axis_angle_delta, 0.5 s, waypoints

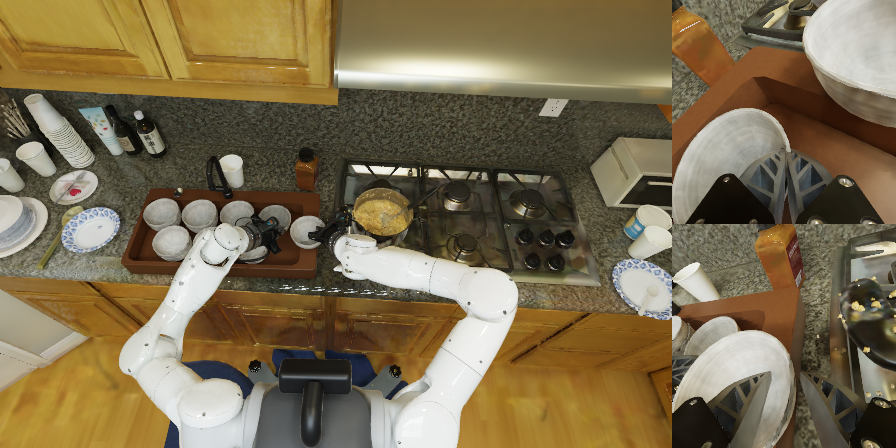R 568 7 128, 69 33 -64, 16 -94 -31, 24. L 609 145 62, 61 -44 -65, -75 -58 -31, 2. Camera -81 -24 1113, 56 -1 -83, 2 -100 2

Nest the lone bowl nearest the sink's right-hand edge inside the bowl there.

right position: 0.1 0.0 0.1; rotation: 0.64 -0.12 -0.76 0.4; gripper: 2.6
left position: -0.1 -0.3 0.1; rotation: -0.15 0.08 -0.98 0.5; gripper: 0.0
